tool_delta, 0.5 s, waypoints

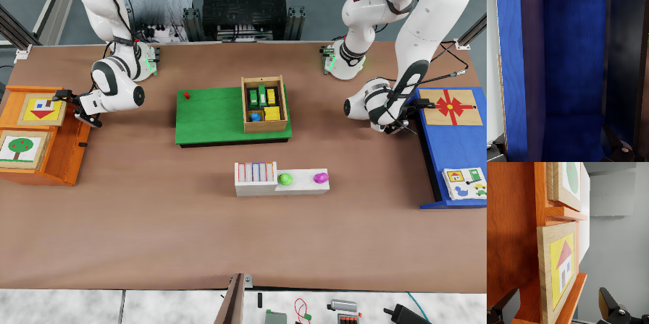R -715 829 518, -97 25 5, -25 -97 0, 89. L 752 919 529, 99 15 1, -15 99 0, 89. Camera 1049, -1 95 32, 100 1 0

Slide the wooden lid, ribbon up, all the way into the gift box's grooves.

R514478506474501502500 L500506499498500500501
